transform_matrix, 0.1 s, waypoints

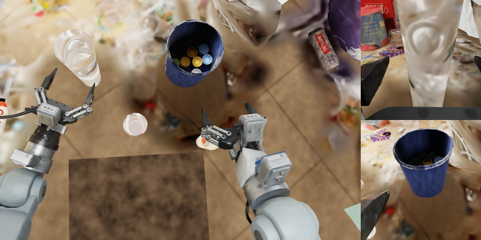R 423 -197 252, 81 14 -57, 16 -99 -1, 101. L 512 154 155, 93 -36 -5, -36 -93 0, 98. Camera 300 -3 865, 14 -15 -98, -2 -99 15
right matrix: 0.568 0.164 0.807 0.423 0.088 -0.986 0.138 -0.197 0.818 -0.007 -0.575 0.252; gripper: 0.101
left matrix: 0.048 -0.360 0.932 0.512 -0.018 -0.933 -0.360 0.154 0.999 0.001 -0.051 0.155; gripper: 0.098

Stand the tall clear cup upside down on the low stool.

left matrix: 0.064 -0.346 0.936 0.528 -0.020 -0.938 -0.346 0.150 0.998 0.003 -0.067 0.150; gripper: 0.093
